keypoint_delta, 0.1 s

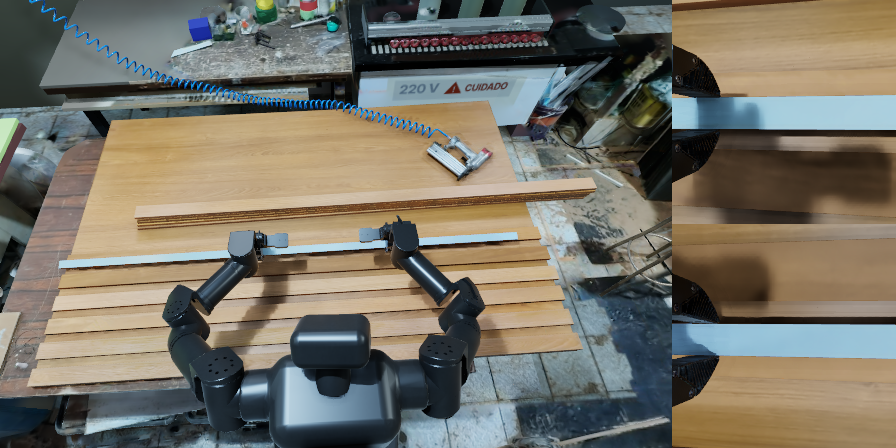R 197 1364 698, -2 96 28, -6 -28 96, 29. L -301 1365 665, -2 96 28, 6 28 -96, 29. Camera 1424, 0 87 50, 100 0 0

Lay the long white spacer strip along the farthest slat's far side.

R499503532499498512499499501 L499500533498497519500500498
